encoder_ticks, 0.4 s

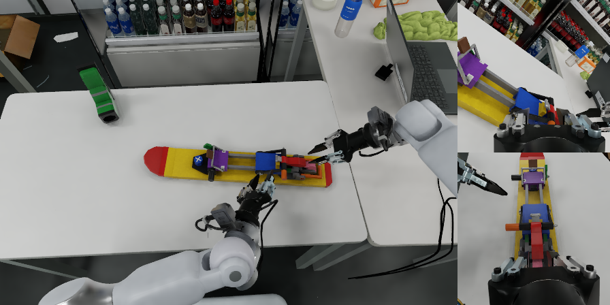R joints 18 36 -66 65 43 -4 -68, 565 -215 101, 5 67 -74, 100 -9 -2, 30. L joints 30 -63 41 -114 -85 -15 -59, 508 -72 116, 83 -38 -41, -2 -75 66, 45. Camera 168 37 896, 47 -1 -88, -3 -100 0
2248,2463,1301,2784,2536,2000,1276,30,2386,1327,2513,755,1083,1877,1381,45

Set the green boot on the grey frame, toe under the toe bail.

2268,2470,1288,2794,2505,1970,1276,29,2367,1377,2471,729,1036,1921,1358,45
